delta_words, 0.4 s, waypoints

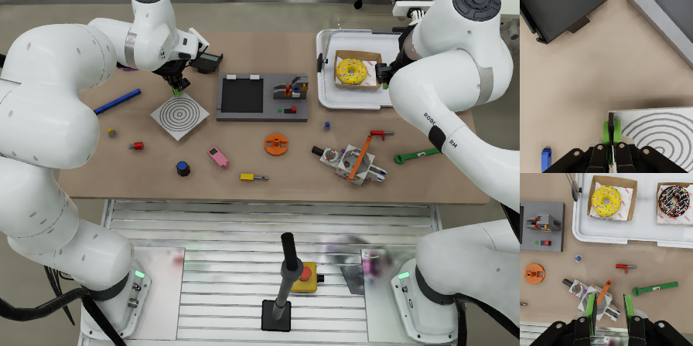R 302 760 572, -1 95 31, 100 0 6, 36. L -248 996 724, 0 100 -2, 71 -1 -70, 7. Camera 1051, 0 91 42, 100 0 0

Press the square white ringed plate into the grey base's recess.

R right 0 tipaway 0 open 1 L right 27 up 14 near 10 tipnear 2 ccw 25 tipleft 1 close 7
